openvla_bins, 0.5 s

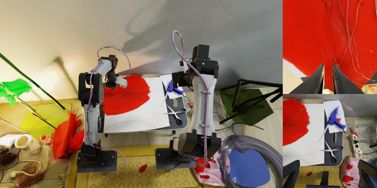R 205 -57 735, -3 10 99, 100 -6 4, 90. L -185 -42 1046, 1 55 83, -12 83 -55, 13. Camera 902, -2 -56 -83

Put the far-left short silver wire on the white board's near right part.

128 128 128 128 128 128 255 119 126 140 128 130 132 37
